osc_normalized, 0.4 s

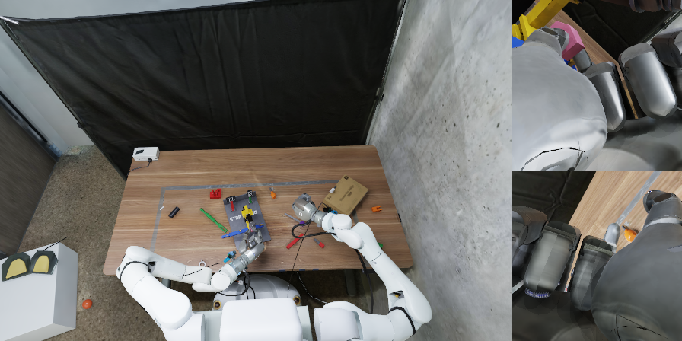R 537 -233 211, 85 -29 -44, -31 -95 3, 36, tips -44 -142 232, -41 -187 234, -13 -144 130, 6 -146 130, 25 -150 123. L 440 16 135, 100 6 0, 6 -100 1, 9, tips -31 153 231, -33 169 231, -12 143 138, 9 144 134, 28 149 125. Camera -86 2 1391, 56 -1 -83, -4 -100 -2

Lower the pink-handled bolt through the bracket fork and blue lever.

[0.000, 0.000, 0.000, 0.000, 0.000, 0.000, 0.18, 0.000, 0.000, 0.000, 0.000, 0.000, 0.000, 0.000, 0.000, 0.000, 0.000, 0.000, 0.000, 0.000, 0.000, 0.000, 0.004, -0.007, 0.000, -0.013, -0.010, -0.001, 1.00, 0.000, 0.000, 0.000, 0.000, 0.000, 0.000, 0.000, 0.000, 0.000, 0.000, 0.000, 0.000, 0.000, 0.000, 0.000]
